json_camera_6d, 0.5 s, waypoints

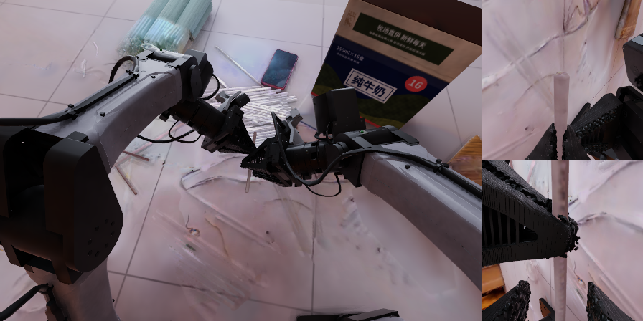R 23 14 485, -81 14 56, 56 45 70, 41. L 21 -25 505, 77 47 42, 59 -27 -76, 6. Camera 570, 2 -43 -90
{"right": {"position": [0.023, 0.014, 0.485], "rotation": [0.158, -0.881, 0.447, 0.558, 0.453, 0.696], "gripper": 0.041}, "left": {"position": [0.021, -0.025, 0.505], "rotation": [0.246, -0.837, 0.489, 0.586, -0.273, -0.763], "gripper": 0.006}}

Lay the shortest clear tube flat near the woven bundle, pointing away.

{"right": {"position": [0.021, 0.014, 0.484], "rotation": [0.152, -0.880, 0.451, 0.550, 0.454, 0.701], "gripper": 0.040}, "left": {"position": [0.020, -0.022, 0.505], "rotation": [0.244, -0.834, 0.494, 0.590, -0.276, -0.758], "gripper": 0.001}}
